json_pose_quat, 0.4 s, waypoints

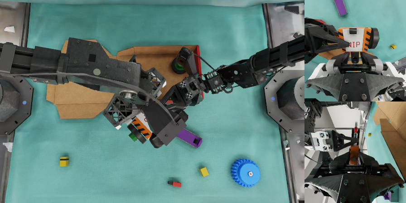R -46 -18 150, -45 89 1, -1 1 -100, 28. L -34 37 152, 0 0 -100, -69 73 0, 39. Camera -140 10 680, 21 -2 -98, -1 -100 2
{"right": {"position": [-0.046, -0.018, 0.150], "rotation": [0.692, -0.684, -0.161, 0.165], "gripper": 0.028}, "left": {"position": [-0.034, 0.037, 0.152], "rotation": [0.000, -0.370, 0.929, -0.001], "gripper": 0.039}}

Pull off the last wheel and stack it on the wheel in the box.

{"right": {"position": [-0.047, -0.019, 0.149], "rotation": [0.690, -0.687, -0.157, 0.165], "gripper": 0.000}, "left": {"position": [-0.032, 0.037, 0.150], "rotation": [0.000, -0.370, 0.929, 0.000], "gripper": 0.030}}
